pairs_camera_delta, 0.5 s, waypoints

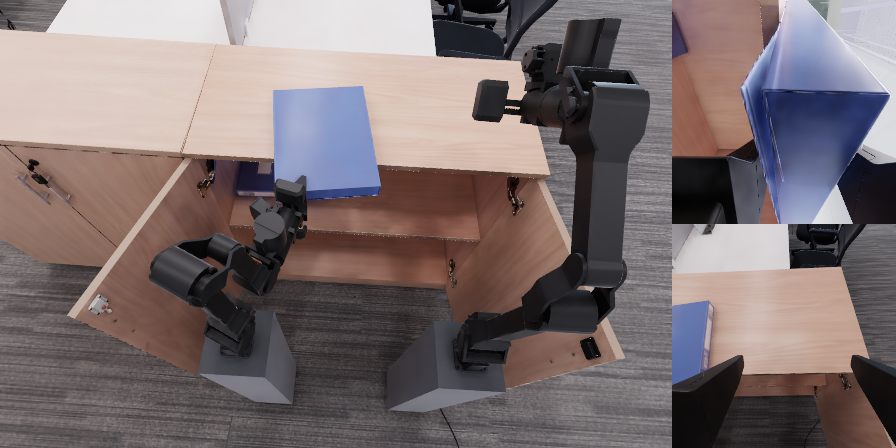R 315 -208 670, 1 -32 95, 100 8 1, 86. L -75 -86 875, 29 -81 50, 5 -51 -86, 32. Camera 1152, 2 -48 -88

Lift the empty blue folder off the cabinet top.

R: position x=-23 y=+13 z=-5 rotation rx=+1.3 ry=-5.9 rz=+9.8 | L: position x=+6 y=-12 z=-26 rotation rx=+0.3 ry=+0.0 rz=-0.1 grip=-32
